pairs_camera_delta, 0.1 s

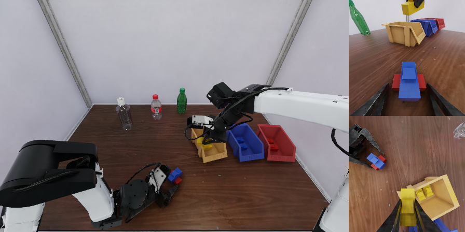R 121 94 578, -40 63 67, 12 -69 72, 26. L -14 251 575, 70 -18 69, 68 48 -56, 71. Camera 575, 0 -77 -63

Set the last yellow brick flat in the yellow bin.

R: position x=+14 y=-4 z=+3 rotation rx=-3.3 ry=-8.5 rz=-10.9 grip=-26 | L: position x=+4 y=-3 z=+0 rotation rx=-0.8 ry=+0.3 rz=+0.1 grip=+1
